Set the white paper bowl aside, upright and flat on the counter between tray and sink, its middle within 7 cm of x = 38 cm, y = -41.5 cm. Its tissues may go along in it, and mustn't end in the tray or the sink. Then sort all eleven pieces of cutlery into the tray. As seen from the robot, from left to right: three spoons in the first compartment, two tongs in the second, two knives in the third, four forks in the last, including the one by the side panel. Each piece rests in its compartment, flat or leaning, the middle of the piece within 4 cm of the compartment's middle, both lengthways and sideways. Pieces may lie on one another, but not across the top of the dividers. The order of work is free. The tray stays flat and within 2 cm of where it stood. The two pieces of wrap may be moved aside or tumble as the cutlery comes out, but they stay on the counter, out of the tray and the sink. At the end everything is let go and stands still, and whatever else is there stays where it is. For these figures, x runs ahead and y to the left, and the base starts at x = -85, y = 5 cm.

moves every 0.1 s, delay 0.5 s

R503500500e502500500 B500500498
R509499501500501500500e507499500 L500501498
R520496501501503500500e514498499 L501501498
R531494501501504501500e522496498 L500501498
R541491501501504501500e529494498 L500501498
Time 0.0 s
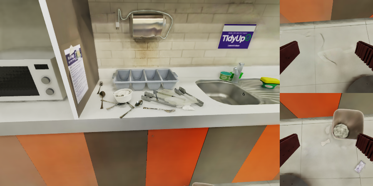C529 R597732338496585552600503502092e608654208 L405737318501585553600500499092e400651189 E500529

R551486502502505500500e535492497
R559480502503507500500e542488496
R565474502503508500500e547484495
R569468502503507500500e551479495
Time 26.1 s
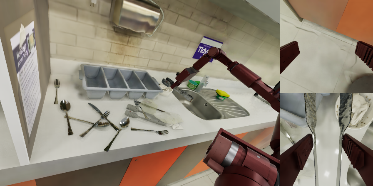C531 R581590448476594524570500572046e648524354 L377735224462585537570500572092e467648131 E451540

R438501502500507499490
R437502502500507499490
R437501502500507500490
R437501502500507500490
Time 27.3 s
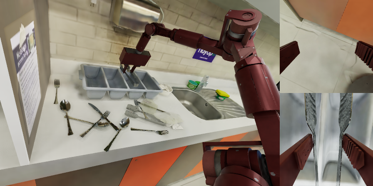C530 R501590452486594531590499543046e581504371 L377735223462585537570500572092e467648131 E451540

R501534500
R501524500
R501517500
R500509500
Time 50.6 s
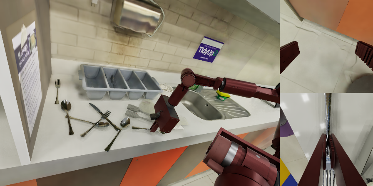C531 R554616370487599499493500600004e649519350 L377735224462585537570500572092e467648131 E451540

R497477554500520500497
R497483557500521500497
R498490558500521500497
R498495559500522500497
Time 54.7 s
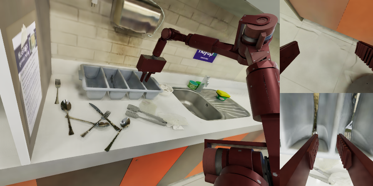C530 R533593437494599510585500552028e600499367 L377735223462585537570500572092e467648131 E451540

R472509446499491499500
R473512448499491499500
R473515449499491499500
R476515454499492499500
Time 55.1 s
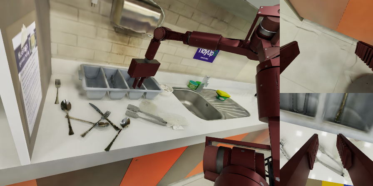C530 R521593413495600508578499563028e599493362 L377735223462585537570500572092e467648131 E451540

R479514458499493499500
R483512466500495500500
R486510472500496500500
R489507479499496499500
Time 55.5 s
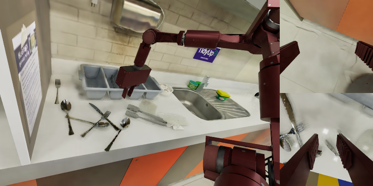C530 R509598390495600506569499573028e593489359 L377735223462585537570500572092e467648131 E451540

R492505485500497499500
R497502493e493496496
hold
hold
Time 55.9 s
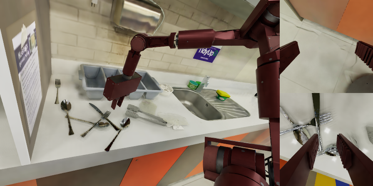C530 R502604374495600505563499578028e586487357 L377735223462585537570500572092e467648131 E451540

hold
hold
R499509502
R499517505500501500500
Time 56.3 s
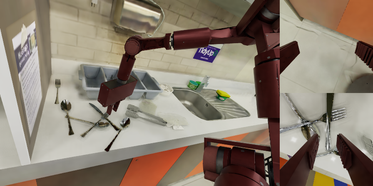C530 R500605370496600504560499580028e582486356 L377735223462585537570500572092e467648131 E451540

R500525506
R500531505499501500500
R500529503
R500525501
R501518500
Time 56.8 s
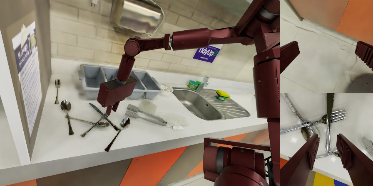C530 R499608371495600505561499579028e581487357 L377735223462585537570500572092e467648131 E451540

R501512500
R500505500
hold
hold
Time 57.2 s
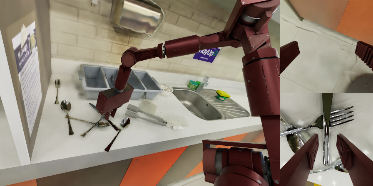C530 R499619372495600504562500579028e577491361 L377735223462585537570500572092e467648131 E451540

hold
R500501500
R500502500
hold
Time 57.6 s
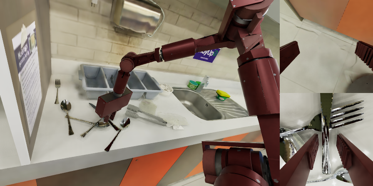C530 R499623372495600504562500579028e575492362 L377735223462585537570500572092e467648131 E451540

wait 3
R500501500500501500472
R500501500500501500472
R502501502501501500487
R501498501501500500487
R501499500500499500487
hold
hold
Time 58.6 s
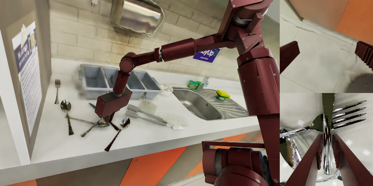C530 R498623372495600504562500578014e575492362 L377735223462585537570500572092e467648131 E451540

hold
R501490497
R502480495
R506467495500502500490
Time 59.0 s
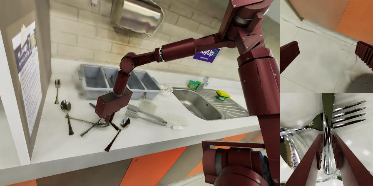C530 R499623372495600504562500578014e575492362 L377735223462585537570500572092e467648131 E451540

R510458495500503500490
R520452503500506500490
R529449511500510500490
R527459530501511501490
